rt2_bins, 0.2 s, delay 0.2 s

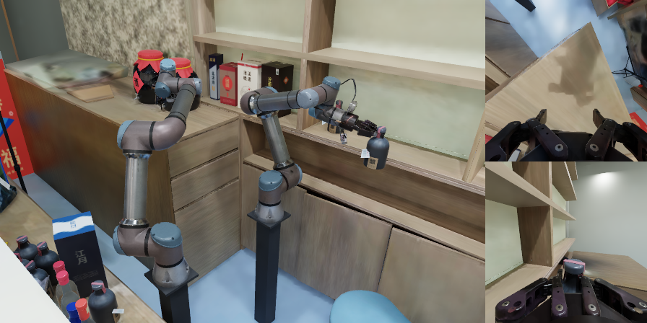R -420 -517 514, -93 -28 -22, -29 96 0, 30. L 640 -179 453, 43 -24 -87, 53 85 2, 88. Camera -1034 904 1119, 63 -62 -46, -70 -71 0

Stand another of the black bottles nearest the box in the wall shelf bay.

0 157 90 127 128 128 157 254 128 128 128 128 128 128 0
